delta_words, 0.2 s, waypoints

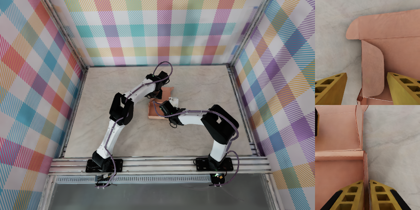R 77 927 496, 0 75 66, 100 4 -4, 6. L -47 906 600, -16 94 30, 98 19 -7, 62. Camera 963, -1 86 50, 100 1 0

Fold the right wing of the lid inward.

R tipaway 0 close 6 L left 10 up 8 away 6 tipaway 1 tipright 1 open 1
